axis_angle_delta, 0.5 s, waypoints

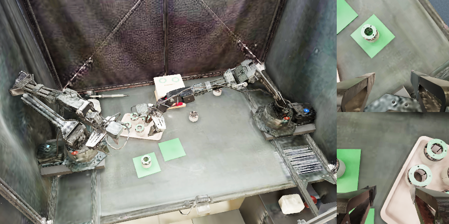R 33 168 82, -7 54 -84, 99 14 1, 52. L -98 323 169, -22 -32 -92, -82 57 0, 52. Camera -703 218 1040, 65 -13 -75, -20 -98 0

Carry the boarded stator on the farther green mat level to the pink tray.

right position: -12.7 -0.2 -0.3; rotation: 0.99 0.16 0.07 11.8; gripper: 5.3
left position: 0.0 0.0 0.0; gripper: 5.3
